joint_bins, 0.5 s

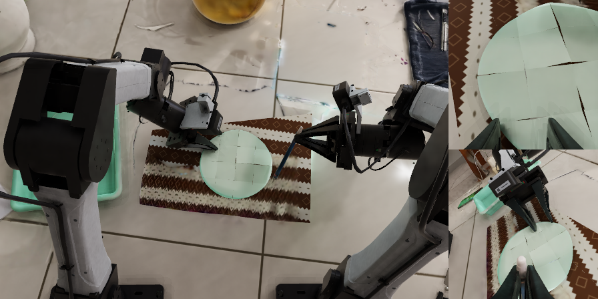R joints -24 112 61 -77 -70 -97, 282 -152 121, 19 94 -27, 80 -31 -51, 7. L joints -10 123 71 -42 51 97, 326 12 19, -16 -76 -63, -97 24 -4, 34. Camera 3 1 718, 39 -1 -92, -1 -100 1

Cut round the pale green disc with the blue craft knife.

148 128 128 125 132 128 0 128 128 128 129 128 128 90
